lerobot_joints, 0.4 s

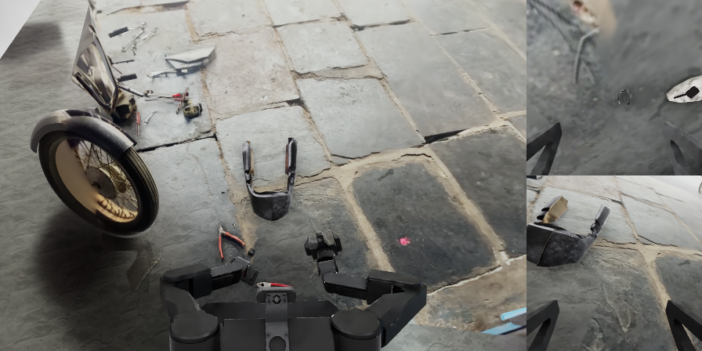R joints -37 46 89 -109 -47 -68 9, 440 -229 301, 93 -2 -38, 9 -95 28, 99. L joints 37 -22 -91 74 63 32 -51, 348 110 70, 6 -1 -100, -48 -88 -2, 94. Camera -82 49 1559, 55 -3 -83, -2 -100 2
{"right_j1.pos": -36.8, "right_j2.pos": 46.0, "right_j3.pos": 88.7, "right_j4.pos": -109.0, "right_j5.pos": -47.2, "right_j6.pos": -67.7, "right_j7.pos": 9.3, "right_grip.pos": 99, "left_j1.pos": 37.0, "left_j2.pos": -22.0, "left_j3.pos": -90.6, "left_j4.pos": 73.8, "left_j5.pos": 62.9, "left_j6.pos": 31.6, "left_j7.pos": -51.3, "left_grip.pos": 94}

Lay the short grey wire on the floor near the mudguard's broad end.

{"right_j1.pos": -36.8, "right_j2.pos": 46.0, "right_j3.pos": 88.7, "right_j4.pos": -109.0, "right_j5.pos": -47.2, "right_j6.pos": -67.7, "right_j7.pos": 9.3, "right_grip.pos": 99, "left_j1.pos": 37.0, "left_j2.pos": -18.8, "left_j3.pos": -90.8, "left_j4.pos": 68.3, "left_j5.pos": 64.4, "left_j6.pos": 28.7, "left_j7.pos": -52.5, "left_grip.pos": 94}
